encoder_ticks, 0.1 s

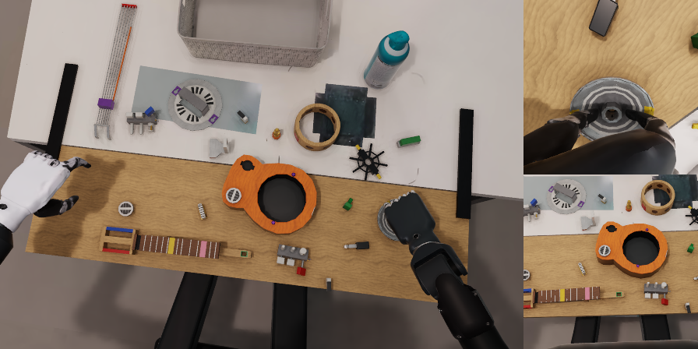R joints -36 -60 45 -2 -49 -6 28, 445 -321 18, 3 -16 -99, 79 61 -7, 30, tips -17 93 168, -16 147 178, -33 104 137, -39 104 115, -53 104 115. L joints -17 61 -1 -20 19 7 -38, 406 333 175, 5 -52 -85, 91 -33 26, 60, tips 41 96 150, 42 176 145, 50 116 106, 63 116 91, 86 113 82. Camera 297 -33 1038, 20 3 -98, 14 -99 0
1641,1365,2558,2030,1489,1976,2368,30,-17,93,168,-16,147,178,-33,104,137,-39,104,115,-53,104,115,1856,2738,2040,1815,2266,2127,1621,60,41,96,150,42,176,145,50,116,106,63,116,91,86,113,82

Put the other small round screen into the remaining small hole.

1623,1343,2546,1997,1518,1978,2403,36,-17,94,168,-16,147,178,-33,104,137,-39,104,115,-53,104,115,1856,2738,2040,1815,2266,2127,1621,60,41,96,150,42,176,145,50,116,106,63,116,91,86,113,82
